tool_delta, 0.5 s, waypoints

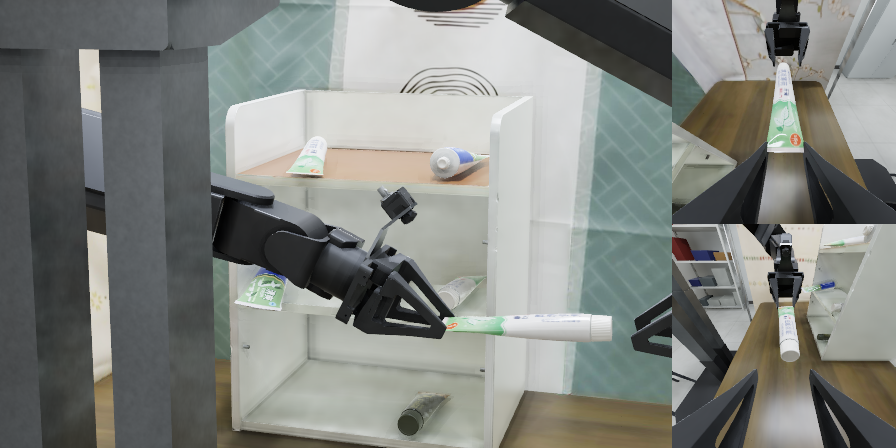R 298 321 1067, -91 29 28, 30 0 96, 57. L 104 330 1132, 86 42 -27, -30 0 -95, 38. Camera 532, 0 20 98, 100 0 0

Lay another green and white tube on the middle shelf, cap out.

R507508532500500499501 L500500500500500500462
